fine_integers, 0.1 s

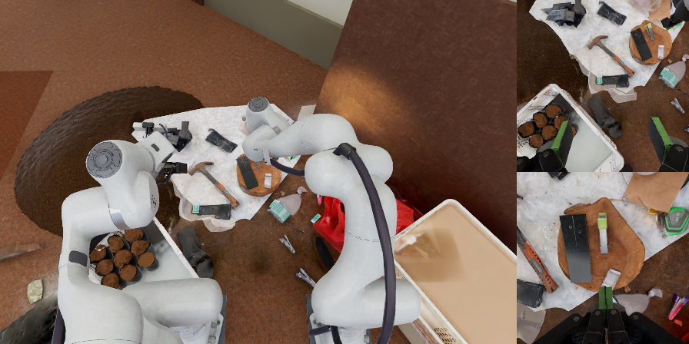R 658 17 239, 14 0 -99, 32 -95 4, 1. L 353 286 590, 48 -2 -88, -2 -100 1, 88. Camera -130 7 1369, 52 1 -86, -1 -100 -2
65763,1734,23945,30714,5106,2087,62,35342,28634,59040,30233,-292,7796,8759

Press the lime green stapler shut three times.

65064,1520,24218,30730,4982,2041,0,35342,28633,59043,30233,-292,7796,8760
